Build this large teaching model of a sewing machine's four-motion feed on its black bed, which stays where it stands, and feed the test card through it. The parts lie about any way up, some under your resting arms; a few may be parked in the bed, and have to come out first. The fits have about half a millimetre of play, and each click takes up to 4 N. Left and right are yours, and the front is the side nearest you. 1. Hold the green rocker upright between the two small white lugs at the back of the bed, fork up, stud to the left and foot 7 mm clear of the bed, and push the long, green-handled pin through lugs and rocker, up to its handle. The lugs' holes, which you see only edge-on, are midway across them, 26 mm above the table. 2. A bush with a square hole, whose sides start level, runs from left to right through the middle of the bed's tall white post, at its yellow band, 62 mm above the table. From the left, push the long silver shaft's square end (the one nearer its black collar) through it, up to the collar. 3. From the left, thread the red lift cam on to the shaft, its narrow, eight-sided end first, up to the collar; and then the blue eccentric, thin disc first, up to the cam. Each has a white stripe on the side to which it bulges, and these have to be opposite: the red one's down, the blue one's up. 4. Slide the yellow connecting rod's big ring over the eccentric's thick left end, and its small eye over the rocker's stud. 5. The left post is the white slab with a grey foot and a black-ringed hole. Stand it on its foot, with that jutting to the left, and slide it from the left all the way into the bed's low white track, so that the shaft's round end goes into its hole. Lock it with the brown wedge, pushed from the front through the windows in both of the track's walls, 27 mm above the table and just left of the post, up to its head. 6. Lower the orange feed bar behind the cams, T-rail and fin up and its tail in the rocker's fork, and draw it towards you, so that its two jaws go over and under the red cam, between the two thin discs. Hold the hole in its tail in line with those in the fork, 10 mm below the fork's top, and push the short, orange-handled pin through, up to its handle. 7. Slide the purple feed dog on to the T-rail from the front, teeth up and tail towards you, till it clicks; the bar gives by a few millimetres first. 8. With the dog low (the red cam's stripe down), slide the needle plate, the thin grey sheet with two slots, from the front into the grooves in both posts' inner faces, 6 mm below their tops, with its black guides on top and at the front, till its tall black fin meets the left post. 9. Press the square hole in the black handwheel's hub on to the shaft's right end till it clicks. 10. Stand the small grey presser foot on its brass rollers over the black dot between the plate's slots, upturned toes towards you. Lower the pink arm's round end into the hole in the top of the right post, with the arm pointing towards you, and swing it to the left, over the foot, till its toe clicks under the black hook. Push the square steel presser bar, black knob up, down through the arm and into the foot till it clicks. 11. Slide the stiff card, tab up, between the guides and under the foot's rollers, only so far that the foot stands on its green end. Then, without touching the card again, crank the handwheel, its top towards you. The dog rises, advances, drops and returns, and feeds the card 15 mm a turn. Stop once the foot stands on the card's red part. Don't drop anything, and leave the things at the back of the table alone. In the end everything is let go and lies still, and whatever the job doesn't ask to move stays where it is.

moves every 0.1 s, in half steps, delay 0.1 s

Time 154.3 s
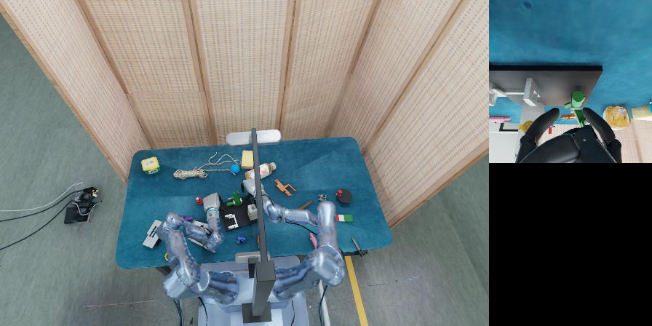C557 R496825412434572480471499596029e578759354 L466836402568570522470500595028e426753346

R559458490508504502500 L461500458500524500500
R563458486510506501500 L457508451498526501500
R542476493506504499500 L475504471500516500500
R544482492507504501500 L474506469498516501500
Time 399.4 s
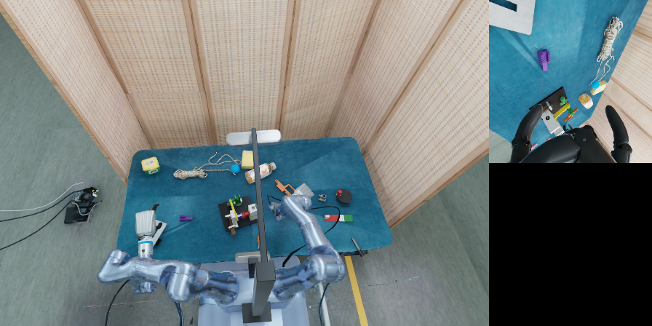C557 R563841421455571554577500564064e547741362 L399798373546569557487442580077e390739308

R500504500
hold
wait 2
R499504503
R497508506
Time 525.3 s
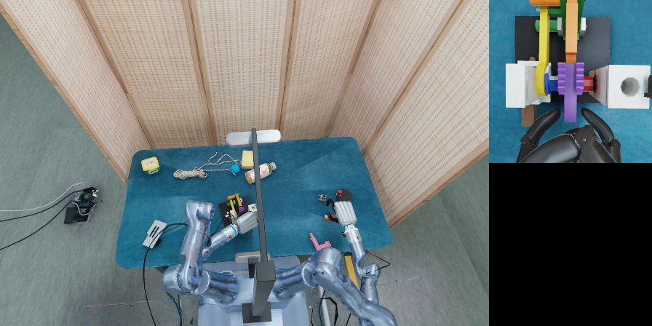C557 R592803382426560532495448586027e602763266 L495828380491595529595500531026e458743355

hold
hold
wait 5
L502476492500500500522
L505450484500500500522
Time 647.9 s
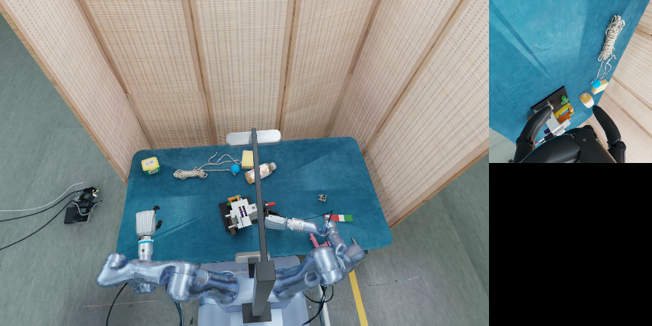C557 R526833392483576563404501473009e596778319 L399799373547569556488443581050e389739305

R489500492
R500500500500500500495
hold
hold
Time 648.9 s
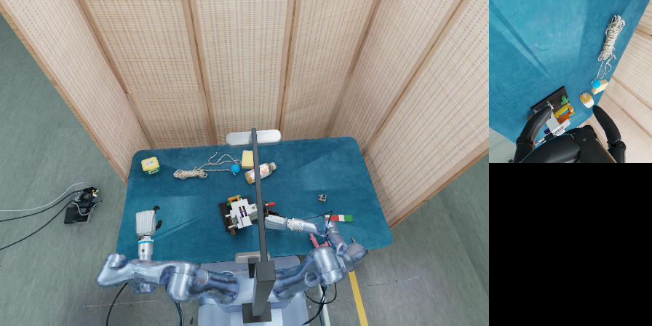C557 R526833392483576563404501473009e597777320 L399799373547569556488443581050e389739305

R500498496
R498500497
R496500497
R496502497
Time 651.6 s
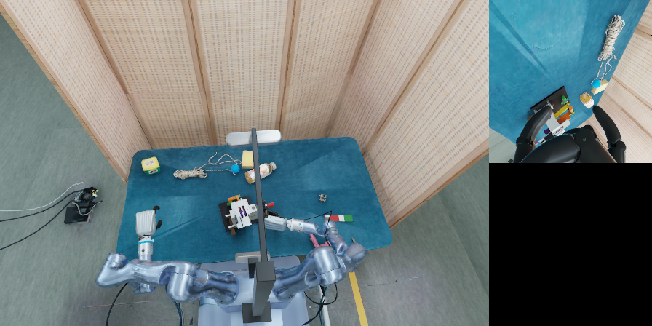C557 R525832391482576563404501472009e598777319 L399799373547569556488443581050e389739305

hold
hold
hold
hold
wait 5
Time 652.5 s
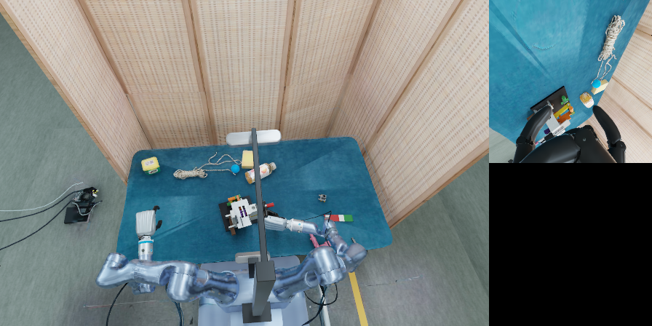C557 R525832390482576563404501471009e598777319 L399799373547569556488443581050e389739305

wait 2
R499500498
R496500497
R494500497
R492500498
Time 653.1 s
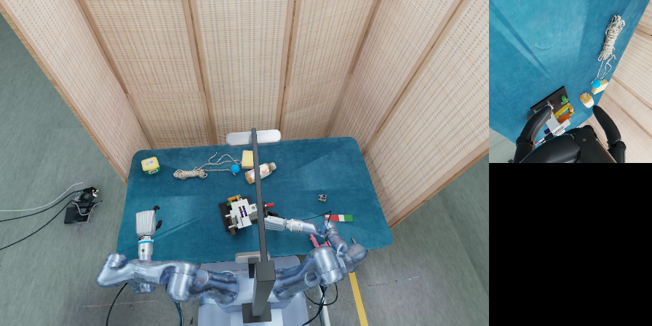C557 R524832390482576563404501471009e598777319 L399799373547569556488443581050e389739305

R491502496
R491502496
R489500497
R488500495
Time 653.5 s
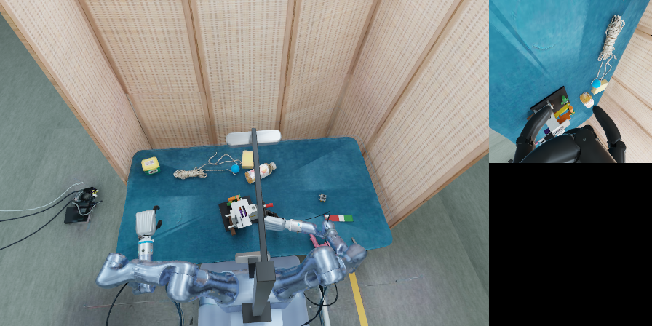C557 R523832390483576563404502471009e598777319 L399799373547569556488443581050e389739305

R488500495
R500500500
hold
hold
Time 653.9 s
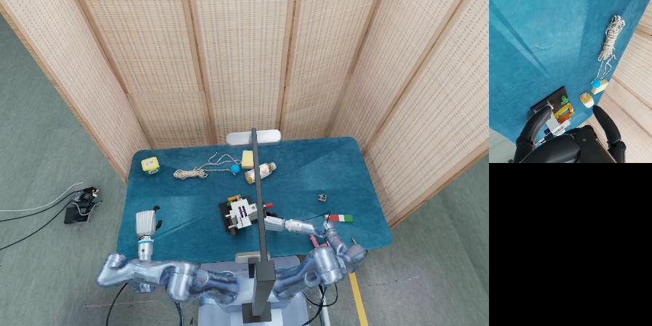C557 R523832390482576563404501471009e598777319 L399799373547569556488443581050e389739305

hold
hold
hold
R497500499
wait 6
R497498499
R496498497
R496498497
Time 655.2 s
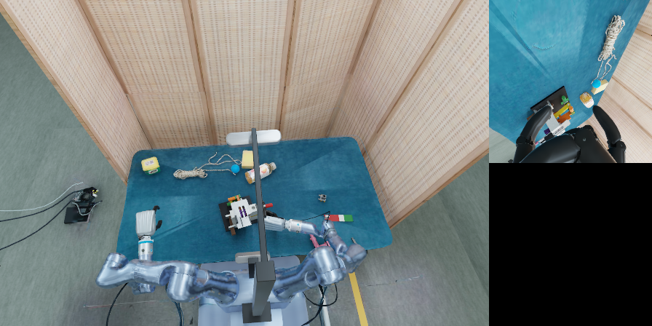C557 R523832390482576563404501471009e597777319 L399799373547569556488443581050e389739305

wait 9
R498498497
R498498497
R496498497
R496498497
R496498497
R498498497
R498498497
R496498497
R496498497
R496498497
R496498497
R496498497
R499498498
R500500500
hold
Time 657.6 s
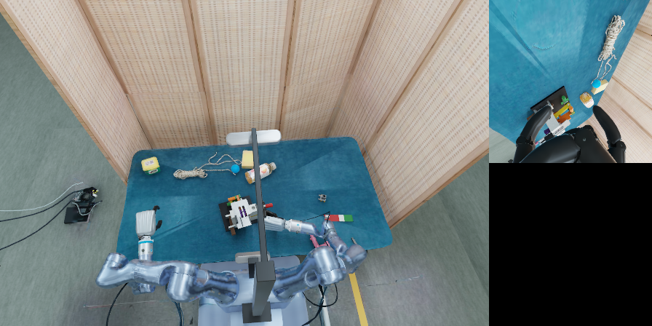C557 R523832390483576563404501472009e598777318 L399799373547569556488443581050e389739305

hold
hold
hold
R500500500500502500524
R500498500500502500524
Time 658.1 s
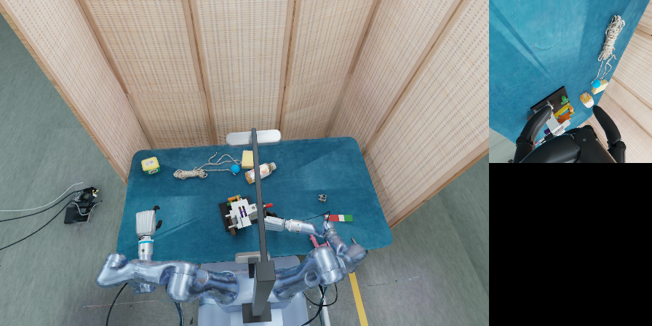C557 R523832390482576563404501471010e597777319 L399799373547569556488443581050e389739305

R500500500500500500514
R506504503
R506502503
R505502504
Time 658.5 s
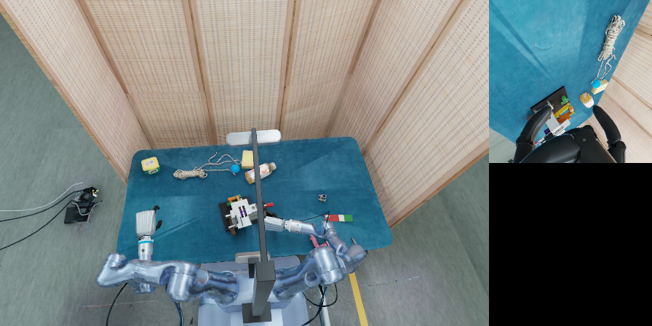C557 R522832389482576562404501471022e597777318 L399799373547569556488443581050e389739305

R505502504
R506502503
R506502503
R508504498
R511504491
R511506487
R512506489
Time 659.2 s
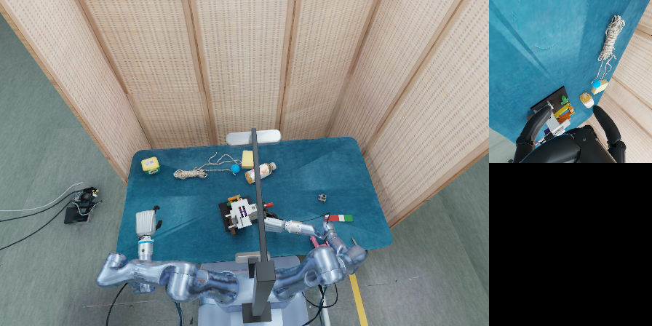C557 R523832388481576563404500471022e598777317 L399799373547569556488443581050e389739305

R512506489
R513506490
R510506494
R509504500
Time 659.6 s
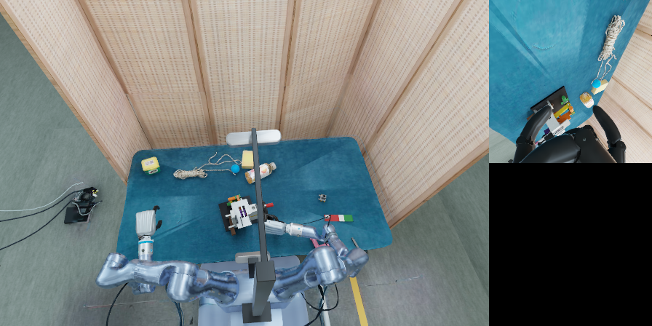C557 R524833385481576562404500471022e599777315 L399799373547569556488443581050e389739305

R508504502
R508504502
R508504502
R508504502
R508504502
R508504502
R506504503
R506504503
R506502503
R506502503
R506502503
R504502503
R504502503
R505502502
R505502502
R504502503
R504502503
R504502503
R504502503
R504502503
R504502503
R504502503
R504502503
hold
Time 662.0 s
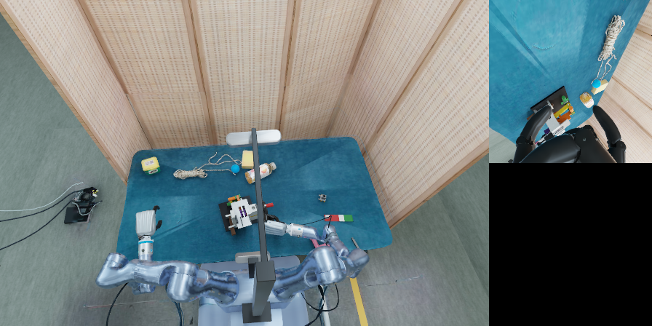C557 R524833385482576563404501471022e599777314 L399799373547569556488443581050e389739305

hold
hold
R503498501514492492480
R505500502526484485480
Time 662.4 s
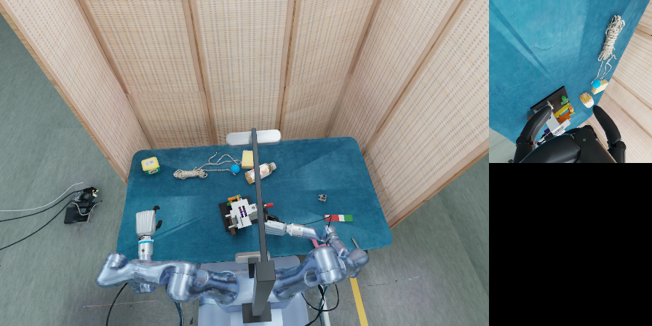C557 R524833385482575564405503470019e599777315 L399799373547569556488443581050e389739305

R507504501530482484493
R505502502528482484506
R505502502528482484505
R505502502530480484500
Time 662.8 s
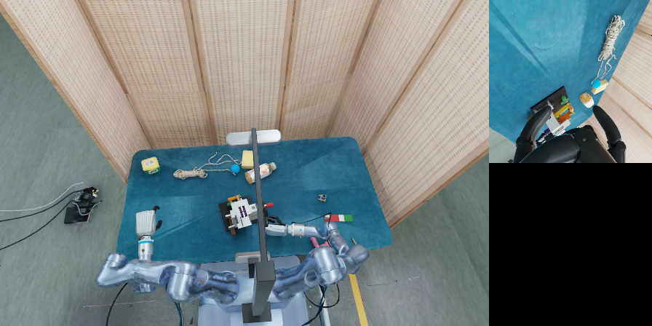C557 R526833386481562576410521461003e599776318 L399799373547569556488443581050e389739305

R505504502529480482500
R505502502530482484500
R506502503530482484500
R508504502530482484500
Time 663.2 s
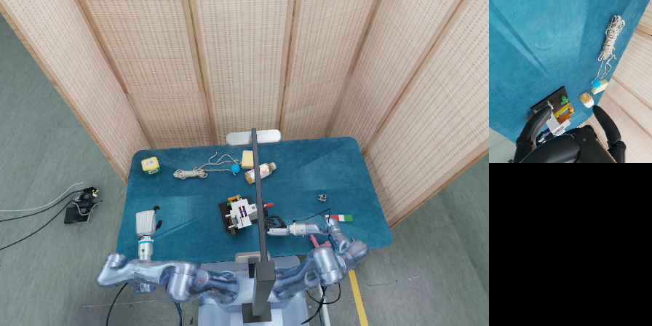C557 R527834386477546586420541456003e600774322 L399799373547569556488443581050e389739305

R506502503530480484500
R505504502527482483500
R505502502530482484500
R507502501530480484500
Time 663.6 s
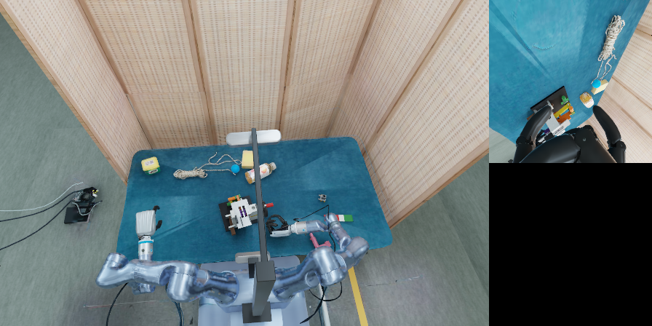C557 R528834386469530590432559457003e600772324 L399799373547569556488443581050e389739305

R507504501529482482500
R506504503529482482500
R505506502530482484500
R505504502530480484500
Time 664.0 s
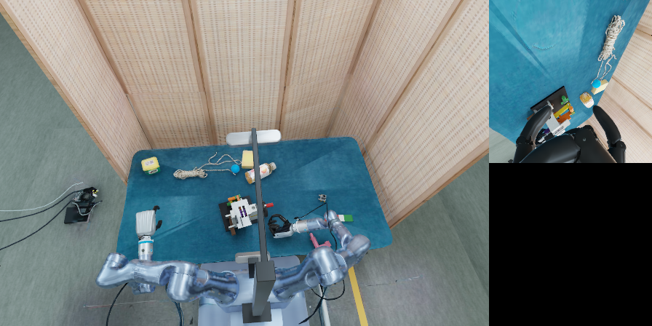C557 R529834387459514590445575464003e602770326 L399799373547569556488443581050e389739305

R505504502530480484500e512484509
R505502502530482484500
R505502504530484484500
R505504504530482484500
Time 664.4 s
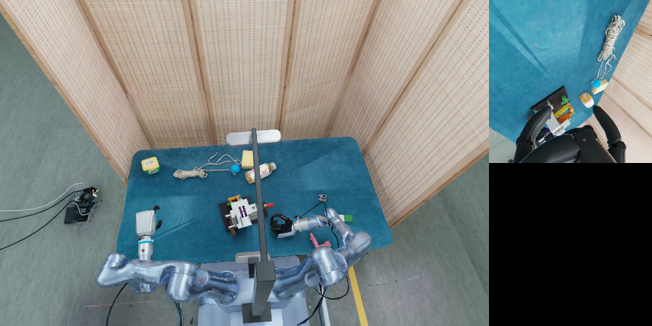C557 R530835387448500585459588475003e603768328 L399799373547569556488443581050e389739305

R505504509529482482500
R501502511529482482500
R500500512531480483500
R499502510531480483500
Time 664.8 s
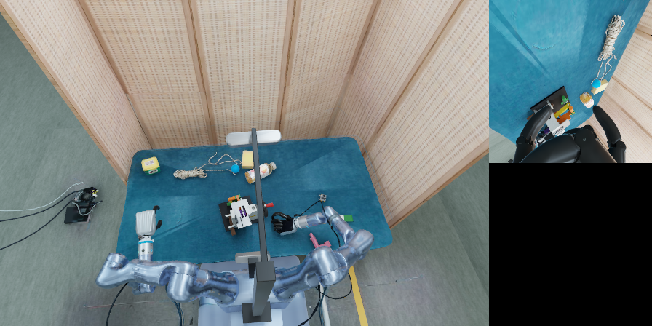C557 R531835389435488575475597493003e604766329 L399799373547569556488443581050e389739305

R498500513530482484500
R500500512530482484500
R500502512531480483500
R500502512531480483500
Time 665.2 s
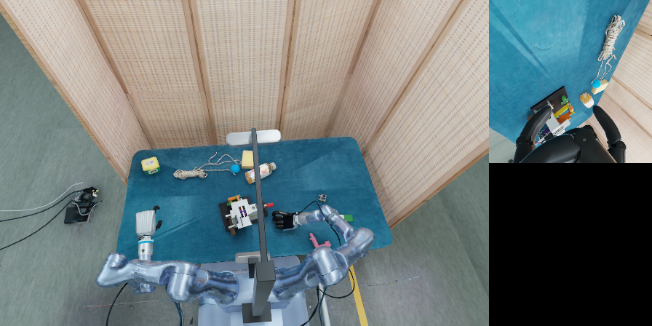C557 R530835391425482564485598510003e605764330 L399799373547569556488443581050e389739305

R500500512530482484500
R500500512530482484500
R499500510531480483500
R499500510531480483500
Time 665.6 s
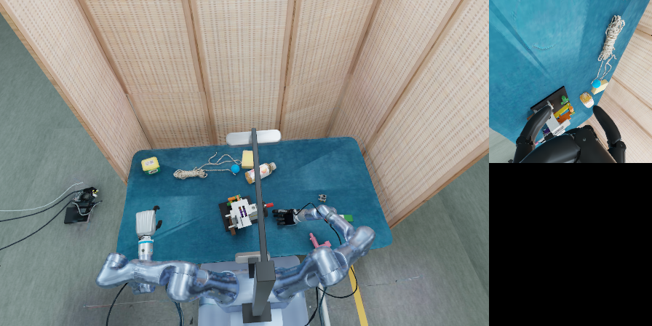C557 R530835394415479548494595530003e605763331 L399799373547569556488443581050e389739305

R500502512530482484500
R498502513530482484500
R498500513531480483500e504484511
R499498510531480483500e504484511
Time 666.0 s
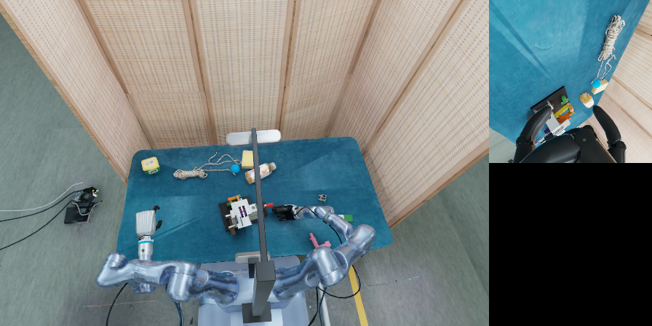C557 R530835396407482532500587549003e606761332 L399799373547569556488443581050e389739305

R500498512532482484500
R499500510531480485500
R496502509530480484500
R491500509530482484500
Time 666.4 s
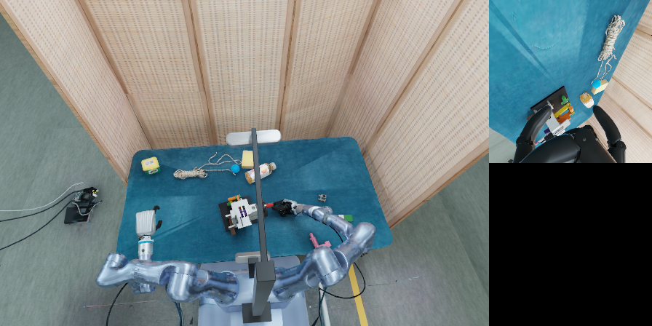C557 R530835398402488515501574567003e606759333 L399799373547569556488443581050e389739305

R483500503519486489500
R482500496509494495500
R479500491
R484502493e496506500
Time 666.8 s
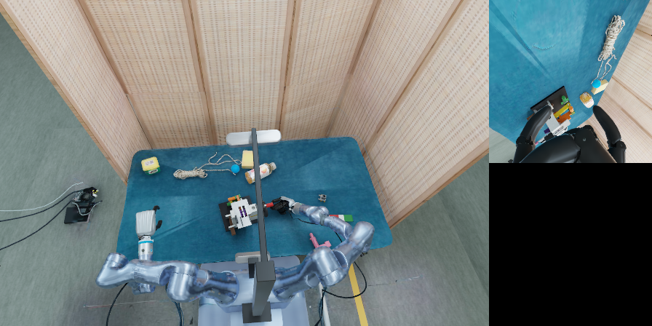C557 R527835399401492507501566575003e606760334 L399799373547569556488443581050e389739305

R485502494e497504502
R484500493
R484500493
R491500496
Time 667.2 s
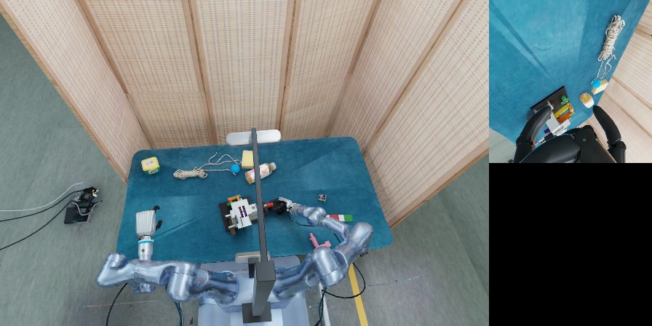C557 R524835398400493507500565576003e605761333 L399799373547569556488443581050e389739305

R495500498
hold
hold
R495500498
R492500498
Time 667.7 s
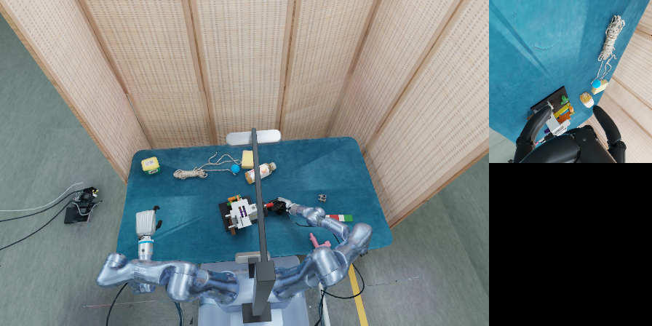C557 R524835398400493507500565576003e605762333 L399799373547569556488443581050e389739305

R491498496
R491498496
R491500496
R491500496
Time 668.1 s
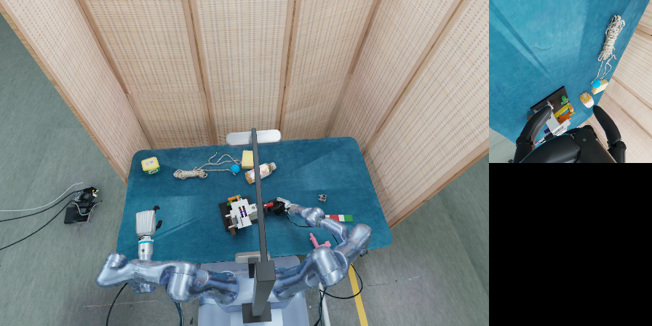C557 R522835398400493507501565576003e604763333 L399799373547569556488443581050e389739305

R488500495
R485500494
R500500500500500500500
R500500500
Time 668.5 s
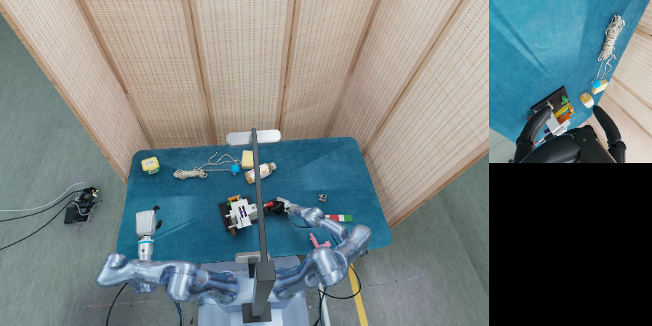C557 R522835398400494507501565576003e603764332 L399799373547569556488443581050e389739305

hold
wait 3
R496500497
R494500497
R494500497
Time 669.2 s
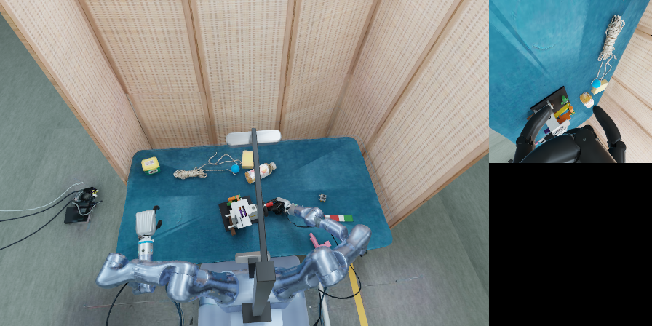C557 R522835398400494507501565576003e603764332 L399799373547569556488443581050e389739305

R494500497
R495500498
R496500497
R495498496
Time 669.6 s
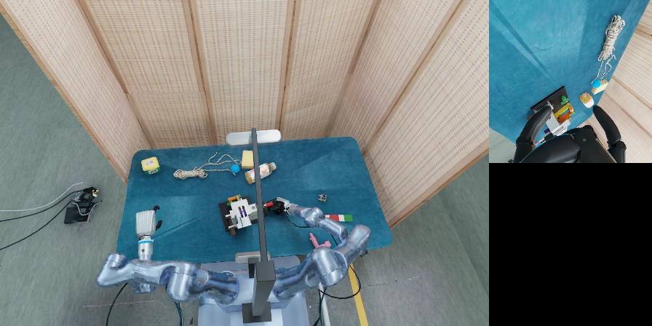C557 R522835398400494507502565576003e603764332 L399799373547569556488443581050e389739305

R495498496
R496500497
R495500498
R495500498
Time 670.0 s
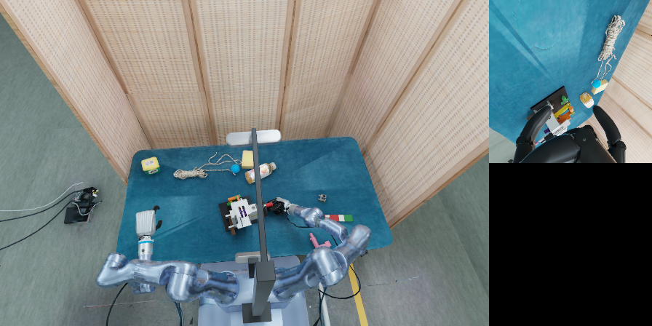C557 R522835398400494507502565576003e603764332 L399799373547569556488443581050e389739305

R496500497
R496498497
R496498497
R496498497
R496500497
R496500497
R496500497
R496500497
R496500497
R496500497
R496498497
R497498499
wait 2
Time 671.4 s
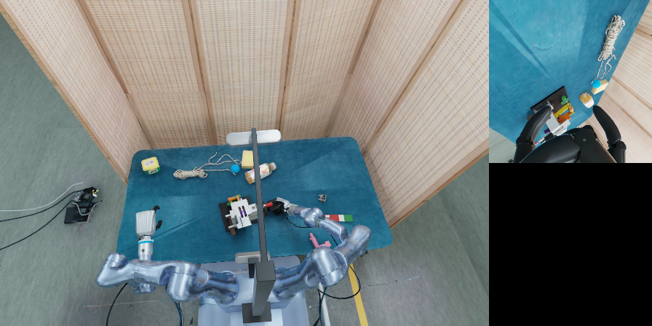C557 R521835398400493507501565576003e603764332 L399799373547569556488443581050e389739305

hold
R497500499
R496500500
hold
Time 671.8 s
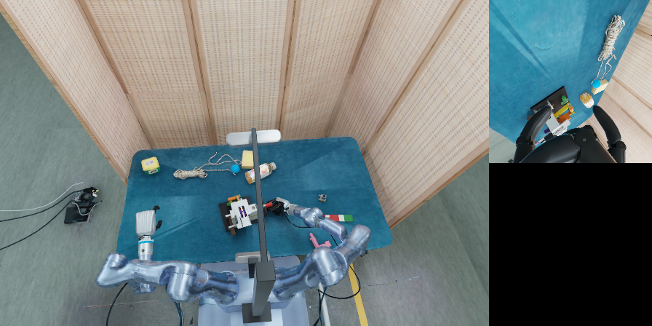C557 R521835398400493507501565576003e603764332 L399799373547569556488443581050e389739305

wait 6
R499498498
hold
hold
hold
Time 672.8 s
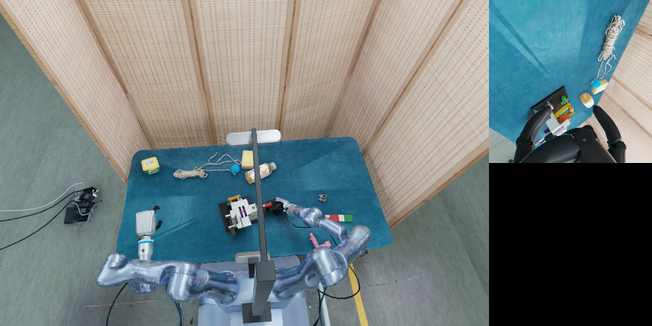C557 R521835397400493507501565576003e603765332 L399799373547569556488443581050e389739305

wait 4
R500500500
R498500501
R496500500
R495500498
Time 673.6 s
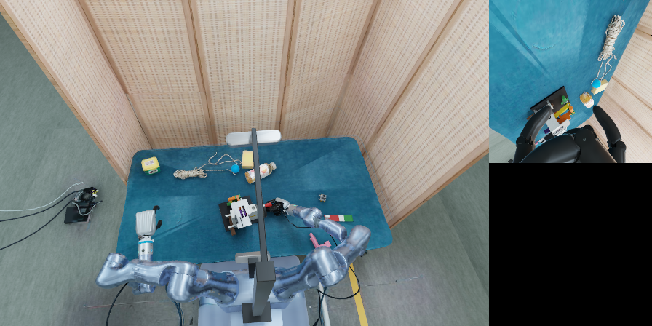C557 R521835397400493507501565576003e603765332 L399799373547569556488443581050e389739305

R493500499
R492498498
R491498496
R488498495
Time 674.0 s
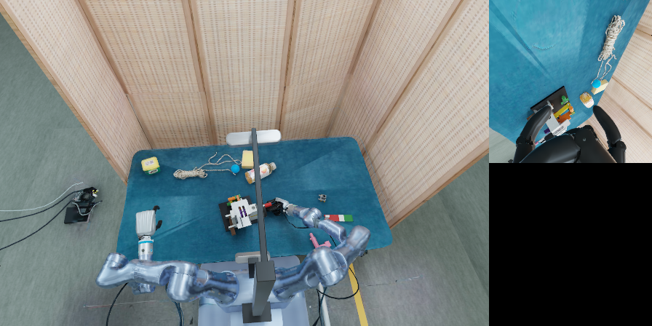C557 R520835397400494508502565576003e603765332 L399799373547569556488443581050e389739305

R492498498
R492500498
R493500499
R492498498
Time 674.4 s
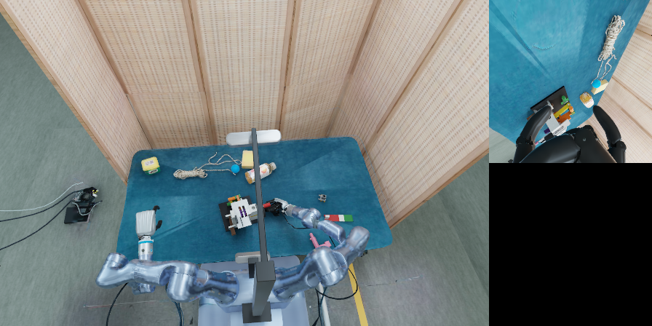C557 R519835397400494508502565576003e602766331 L399799373547569556488443581050e389739305

R500500500
hold
hold
hold
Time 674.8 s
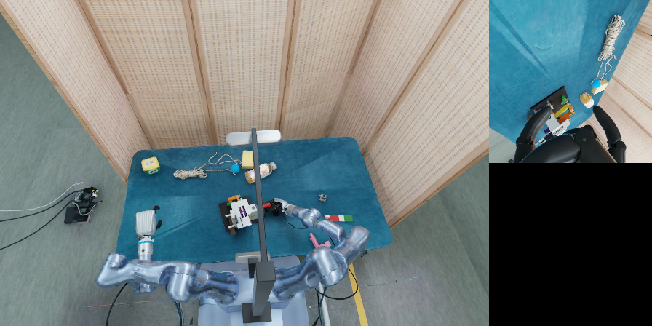C557 R519835397401493508501565576003e602766331 L399799373547569556488443581050e389739305

hold
R497500499
R495500498
R495500498
R495498498
R495498498
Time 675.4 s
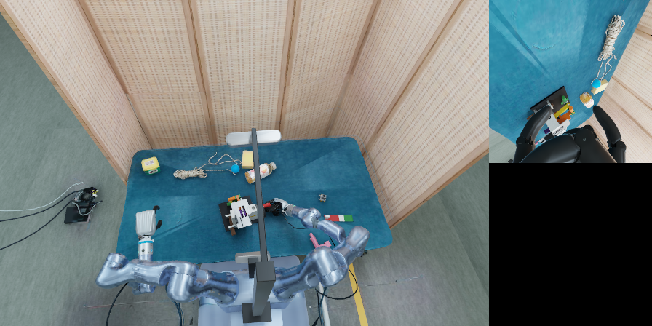C557 R519836397400494507502565576003e602766331 L399799373547569556488443581050e389739305

R495498498
R495498498
R495498498
R495498498
R496498497
R496498497
R496498497
R495498498
R492498498
R494498497
R494498497
R494498497
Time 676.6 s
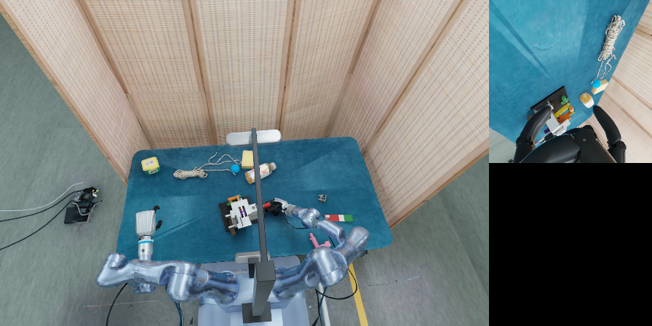C557 R519836397400494508502565576003e602766331 L399799373547569556488443581050e389739305

R494498497
R494498497
R494498497
R494498497
R494498497
R494498497
R494498497
R504498500
R514498504
R519498505
R523500508
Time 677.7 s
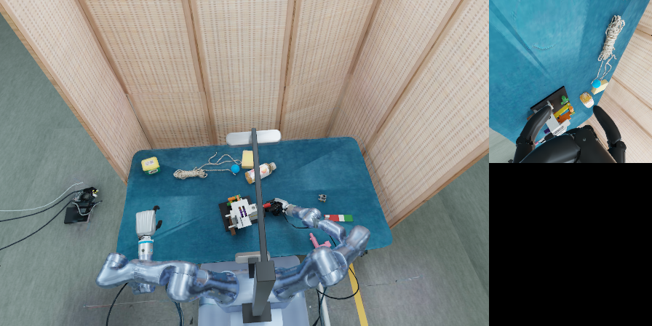C557 R520835397400493507501565576003e603765332 L399799373547569556488443581050e389739305

R520502507
R518502508
R519502505
R519500505
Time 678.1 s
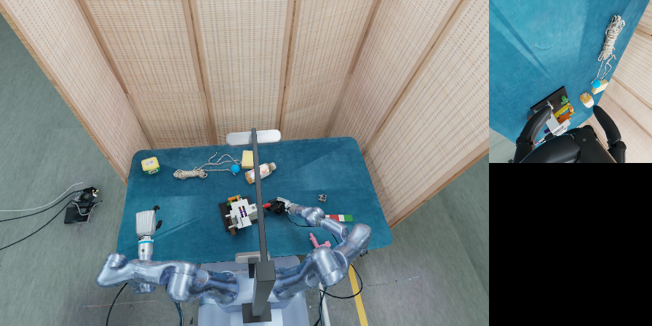C557 R523835398400493507500565576003e604763333 L399799373547569556488443581050e389739305

R515502506
R509502504
R505502502
R506500503
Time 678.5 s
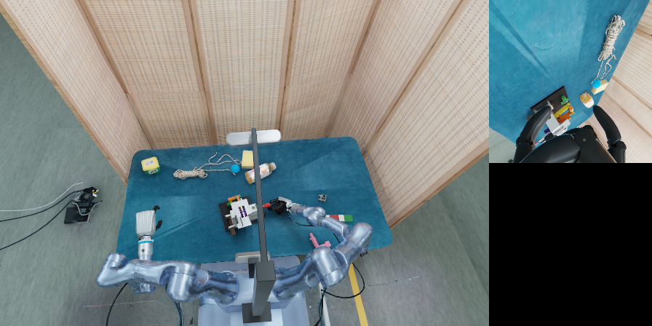C557 R524835398400493507501565576003e605761333 L399799373547569556488443581050e389739305

R506500503
R505502502
R505502502
R505502502
R505502502
R505502502
R505502502
R505502502
hold
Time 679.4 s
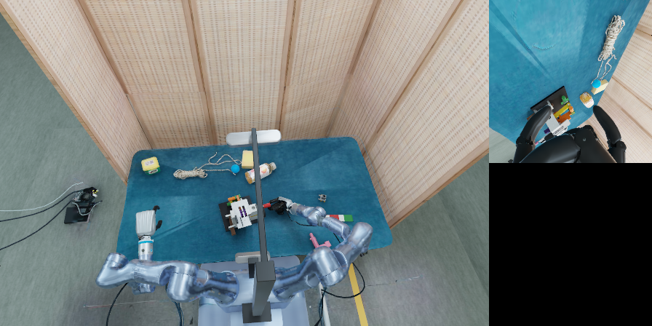C557 R525835399400493507501565576003e605761334 L399799373547569556488443581050e389739305

hold
hold
R530492509501500493533
R557484516502498487533
R556482519502498487519
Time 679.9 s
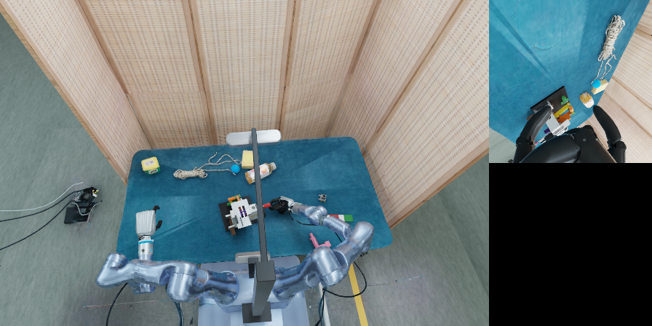C557 R529834400400496507503565576020e606759334 L399799373547569556488443581050e389739305

R547470515504496479505
R551458513508490468500
R558462518511486462500
R560474517509490463500
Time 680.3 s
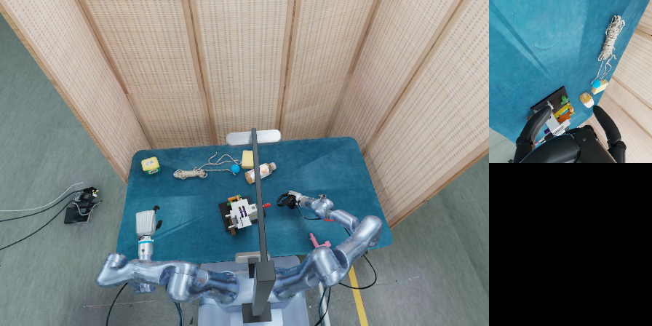C557 R540828403401514502510561579029e610748336 L399799373547569556488443581050e389739305

R556482515509490463500
R557484516509488463500e498448522
R557486516509488463500e495450524
R558490514508488461500
